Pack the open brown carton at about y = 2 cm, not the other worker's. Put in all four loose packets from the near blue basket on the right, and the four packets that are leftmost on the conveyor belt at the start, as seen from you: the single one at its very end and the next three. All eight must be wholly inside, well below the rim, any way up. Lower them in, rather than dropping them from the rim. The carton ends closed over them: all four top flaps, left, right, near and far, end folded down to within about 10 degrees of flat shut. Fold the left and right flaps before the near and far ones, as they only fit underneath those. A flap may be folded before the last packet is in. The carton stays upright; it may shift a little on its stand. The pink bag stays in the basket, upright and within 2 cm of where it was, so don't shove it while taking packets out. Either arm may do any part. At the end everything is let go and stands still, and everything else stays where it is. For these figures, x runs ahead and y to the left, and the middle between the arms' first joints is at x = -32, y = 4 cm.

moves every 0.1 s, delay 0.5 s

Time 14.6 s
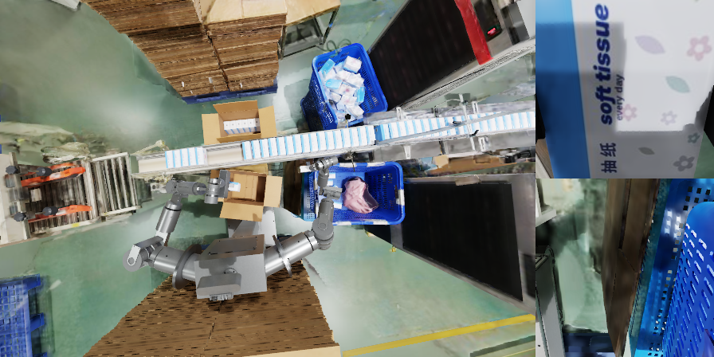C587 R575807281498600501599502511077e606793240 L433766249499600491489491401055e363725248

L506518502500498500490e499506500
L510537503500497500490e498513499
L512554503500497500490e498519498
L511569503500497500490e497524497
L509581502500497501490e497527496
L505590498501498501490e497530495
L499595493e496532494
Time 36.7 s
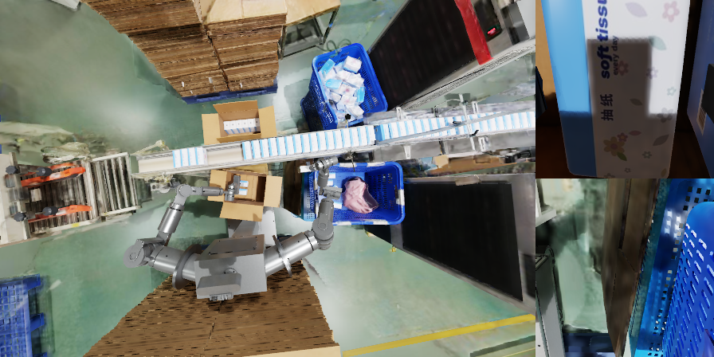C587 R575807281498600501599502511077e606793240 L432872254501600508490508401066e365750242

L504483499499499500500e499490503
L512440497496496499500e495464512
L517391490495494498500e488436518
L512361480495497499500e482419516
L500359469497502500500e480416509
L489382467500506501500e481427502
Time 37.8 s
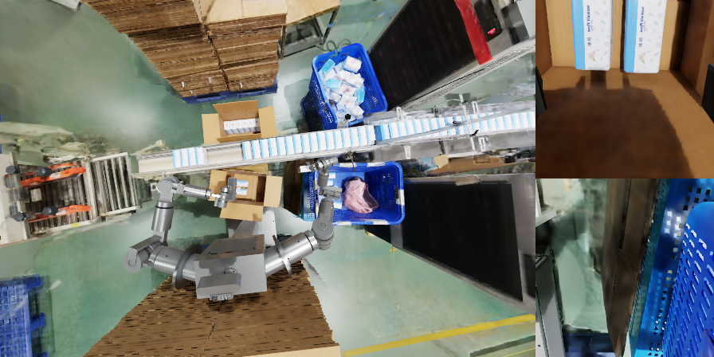C587 R575807281498600501599502511077e606793240 L433802240500600499491499400066e357713250

hold
L500498505500498499500e495502502
L498491518498491496500e482508505
L493484534496483492500e464516508
L483479551494475489500e448524509
L467477565492468488500e437531506
L447480576490463488500e427537500
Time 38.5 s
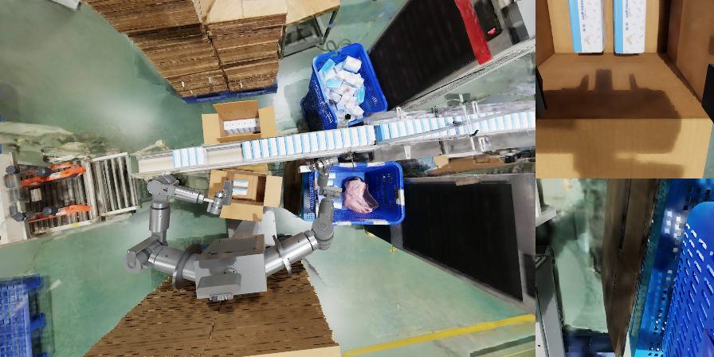C587 R575807281498600501599502511077e606793240 L432794239500600500491500400066e350705251

L424485580489459488500e422540492
L401492576488457489500e418540482
L383499566487457490500e420538473
L372506551487458491500e425535465
L370510533487460492500e432530459
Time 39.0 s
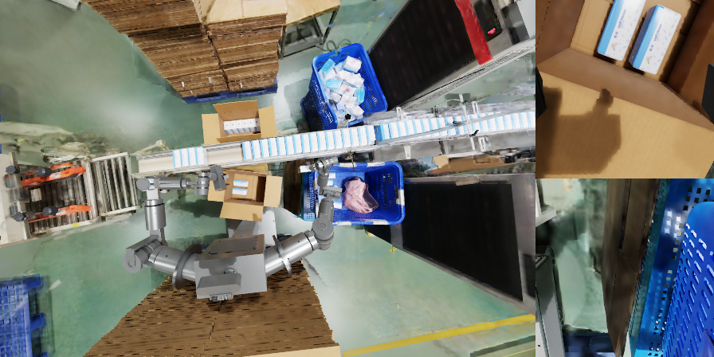C587 R575807281498600501599502511077e606793240 L418783270522597493540484410066e324718251

L377511516489464494500e442523458
L395510504491471495500e454517462
L421508497493479496500e468511470
L455505496496488498500e482505482
L484502498499496500500e494502494
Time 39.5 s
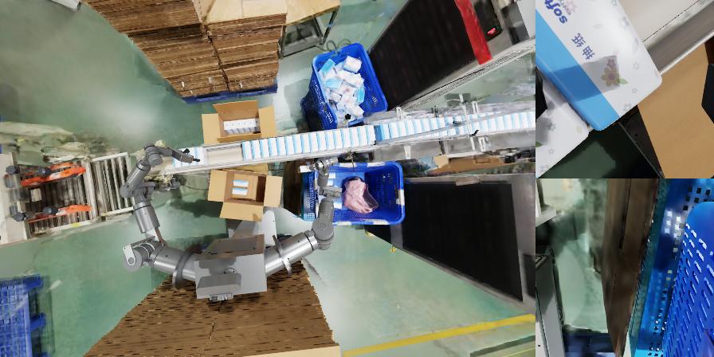C587 R575807281498600501599502511077e606793240 L354783302544590498586457473066e285736239

L498500500
hold
hold
hold
L500507500499499500531
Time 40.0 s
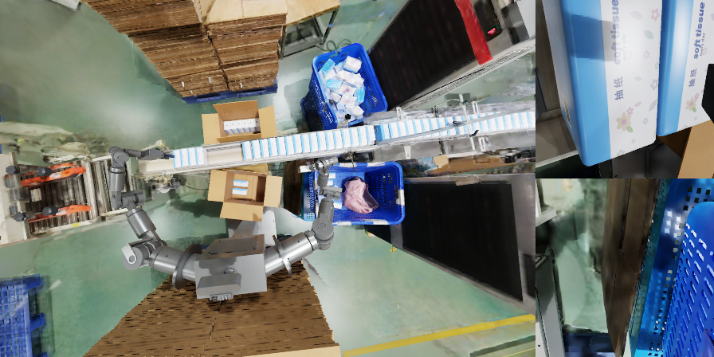C587 R575807281498600501599502511077e606793240 L318786303548587505587451507066e267743225

L500513500500499500531
L500514500500500500508
L500514500
L500514500
L500514499500499500500
L500513500
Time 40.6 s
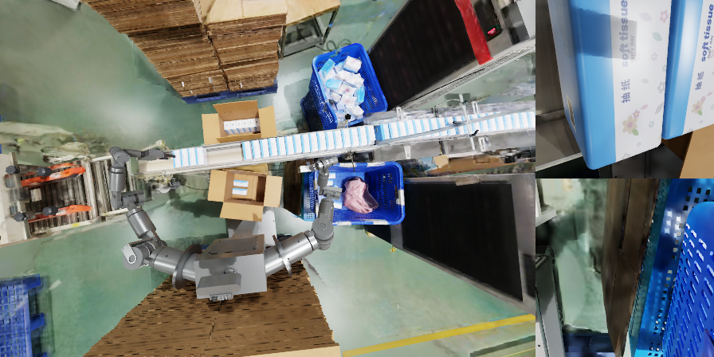C587 R575807281498600501599502511077e606793240 L318789303548587505587451508096e267744224

L500513500
L500511500
L500509499
L499504499500500500495
L499501500500500500495
